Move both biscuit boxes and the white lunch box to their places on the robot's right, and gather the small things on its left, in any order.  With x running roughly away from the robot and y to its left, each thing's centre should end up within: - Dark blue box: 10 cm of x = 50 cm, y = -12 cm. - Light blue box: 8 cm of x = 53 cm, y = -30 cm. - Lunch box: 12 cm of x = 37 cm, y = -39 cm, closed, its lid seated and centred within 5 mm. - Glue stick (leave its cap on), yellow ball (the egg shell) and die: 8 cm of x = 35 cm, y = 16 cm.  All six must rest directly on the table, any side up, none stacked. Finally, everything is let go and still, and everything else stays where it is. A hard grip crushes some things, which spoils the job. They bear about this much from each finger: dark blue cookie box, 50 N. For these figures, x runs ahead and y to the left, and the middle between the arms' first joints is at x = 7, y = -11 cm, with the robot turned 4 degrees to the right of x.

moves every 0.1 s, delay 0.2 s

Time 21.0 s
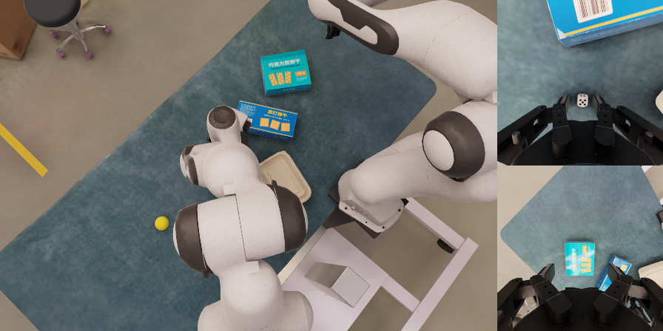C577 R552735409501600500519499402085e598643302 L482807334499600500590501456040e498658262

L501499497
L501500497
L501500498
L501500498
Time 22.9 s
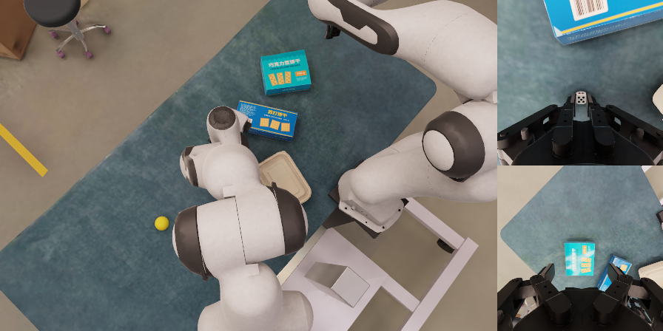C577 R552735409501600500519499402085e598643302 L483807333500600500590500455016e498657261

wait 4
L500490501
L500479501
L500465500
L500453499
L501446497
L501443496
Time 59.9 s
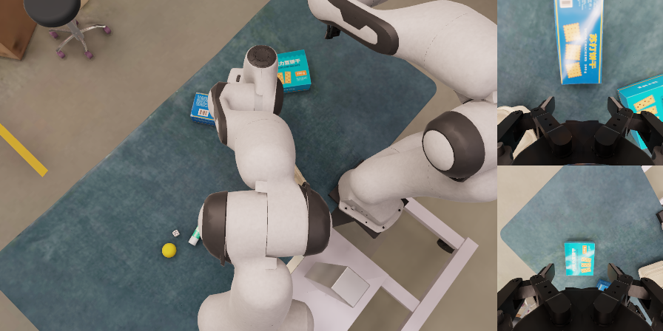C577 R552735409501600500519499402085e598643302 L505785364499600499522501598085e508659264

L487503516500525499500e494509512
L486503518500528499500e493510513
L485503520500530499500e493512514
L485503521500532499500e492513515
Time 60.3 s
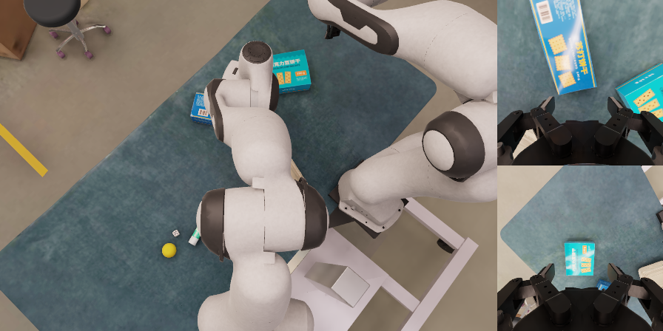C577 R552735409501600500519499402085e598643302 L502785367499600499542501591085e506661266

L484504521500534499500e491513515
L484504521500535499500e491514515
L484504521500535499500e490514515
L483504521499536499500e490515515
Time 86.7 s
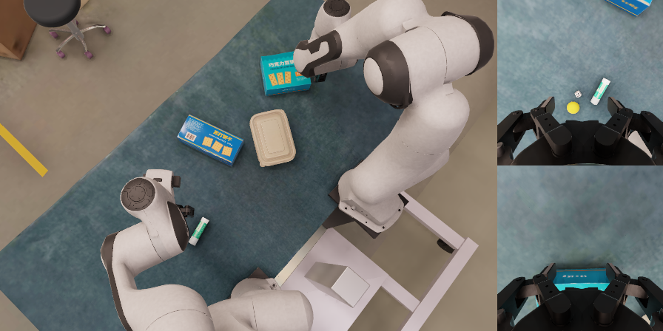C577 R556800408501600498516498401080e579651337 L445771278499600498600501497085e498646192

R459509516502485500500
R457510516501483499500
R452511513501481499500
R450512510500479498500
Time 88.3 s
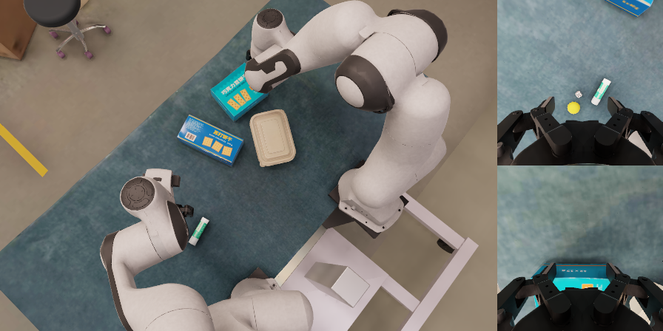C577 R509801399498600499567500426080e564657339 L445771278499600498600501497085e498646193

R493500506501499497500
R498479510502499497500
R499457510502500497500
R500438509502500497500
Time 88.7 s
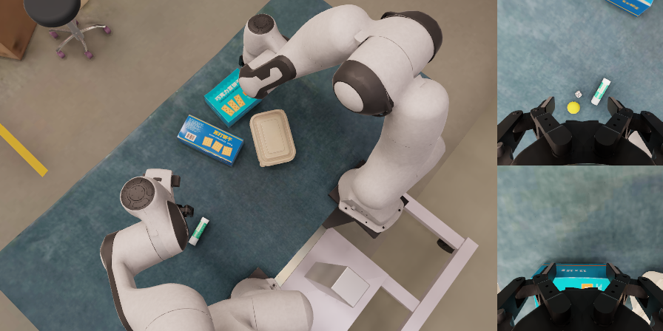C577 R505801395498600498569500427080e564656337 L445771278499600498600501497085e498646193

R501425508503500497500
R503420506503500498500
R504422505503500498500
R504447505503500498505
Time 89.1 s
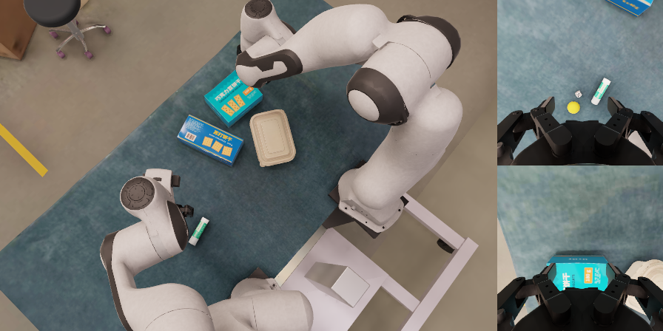C577 R503788396499600497569499428080e568652332 L445770278499600498600501497085e498646193

R504473506502500497505
R503495506502501497505
R502507507501501497500
R502510508501501497500
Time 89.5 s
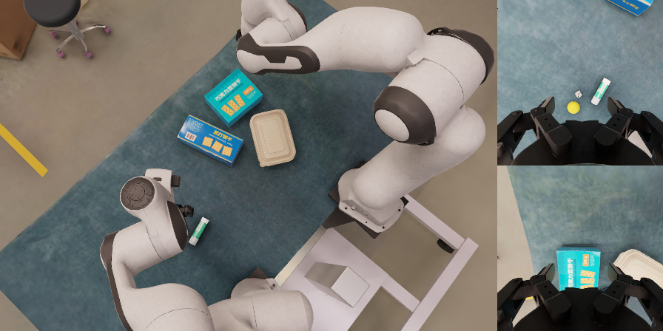C577 R504766395498600498570500428085e577647321 L445770278499600498600501497085e498646193

R502510508501501497500
R501509508502501497500
R499507507
R496503506
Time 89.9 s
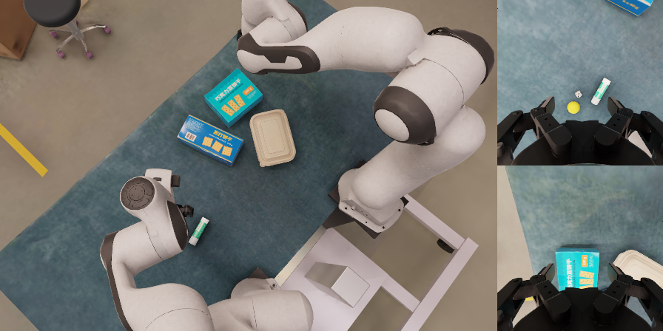C577 R505767396499600498569499428085e577647322 L445770278499600498600501497085e498646193

R494500505
R495498504
R496498502
R498498500
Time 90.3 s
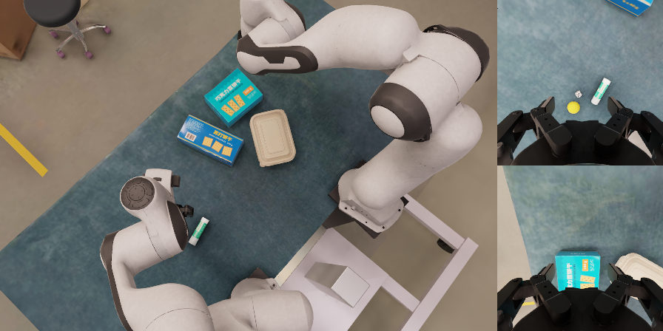C577 R505769397501600499569499427085e576647323 L445770278499600498600501497085e498646193

hold
hold
hold
hold
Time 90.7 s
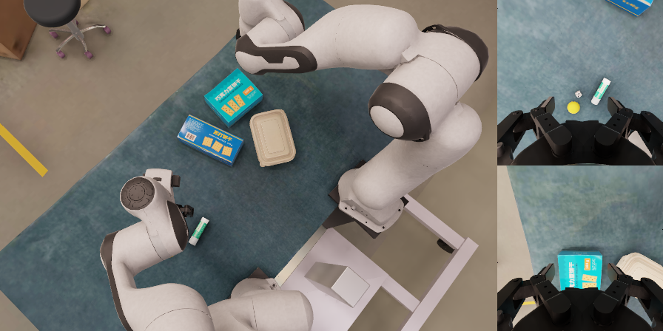C577 R504768398501600500569499428085e576647323 L445770278499600498600501497085e498646193

hold
hold
hold
hold
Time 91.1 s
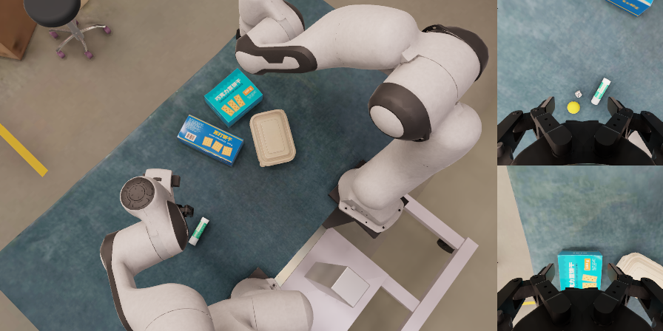C577 R504768398501600500569499427085e576647323 L445770278499600498600501497085e498646193

hold
hold
hold
hold
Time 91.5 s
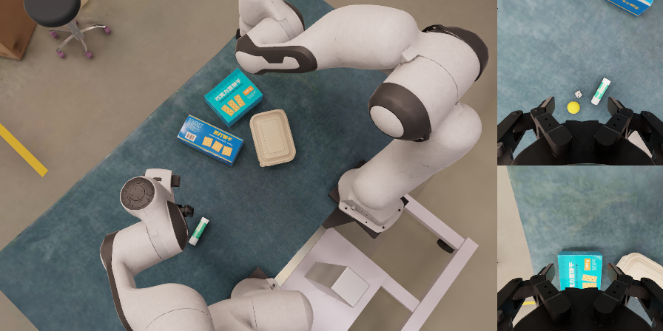C577 R504768398501600500569499427085e576647323 L445770278499600498600501497085e498646193

hold
hold
hold
hold
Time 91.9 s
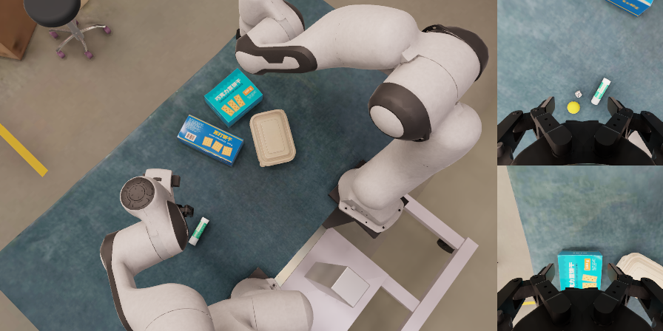C577 R504768398501600500569499427085e576647323 L445770278499600498600501497085e498646193

done
